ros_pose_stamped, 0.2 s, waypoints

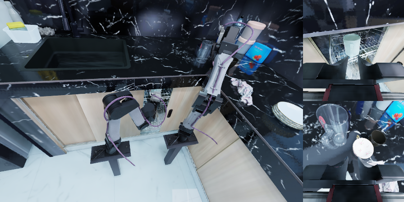R 269 -432 85, 74 -53 -42, -51 -84 18, 34. L 249 -78 -187, 91 -38 16, -38 -92 -1, 33. Camera -331 150 416, 65 -24 -72, -22 -97 11
right_pose: {position: {x: 0.2690, y: -0.4323, z: 0.0851}, orientation: {x: 0.823, y: -0.179, z: 0.494, w: 0.215}}
right_gripper: {position: 0.0340}
left_pose: {position: {x: 0.2490, y: -0.0784, z: -0.1866}, orientation: {x: 0.634, y: -0.131, z: 0.748, w: 0.146}}
left_gripper: {position: 0.0333}

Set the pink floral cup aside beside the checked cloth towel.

right_pose: {position: {x: 0.2965, y: -0.4545, z: 0.0788}, orientation: {x: 0.835, y: -0.182, z: 0.477, w: 0.206}}
right_gripper: {position: 0.0341}
left_pose: {position: {x: 0.2491, y: -0.0784, z: -0.1866}, orientation: {x: 0.634, y: -0.131, z: 0.748, w: 0.146}}
left_gripper: {position: 0.0342}
